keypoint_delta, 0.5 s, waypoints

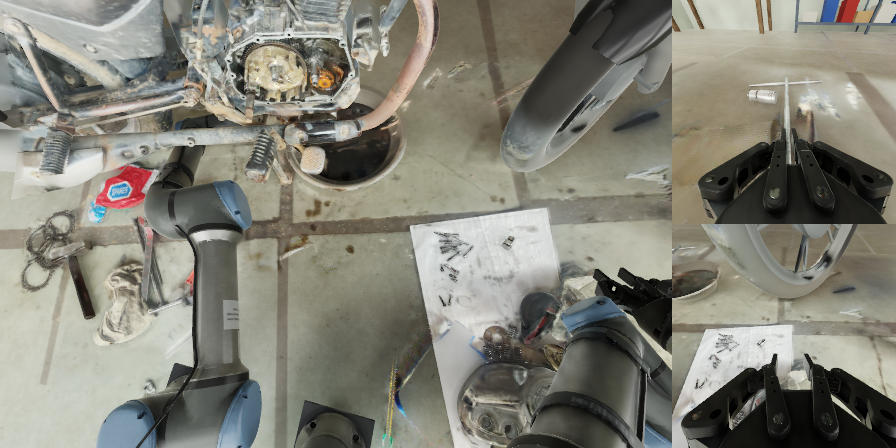R 485 710 93, -3 74 68, 100 0 5, 41. L -443 887 874, -13 52 85, 99 -1 16, 10. Camera 918, -10 95 29, 99 10 0

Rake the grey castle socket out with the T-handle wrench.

R500500500496500500505500500 L494501423491497500510497503
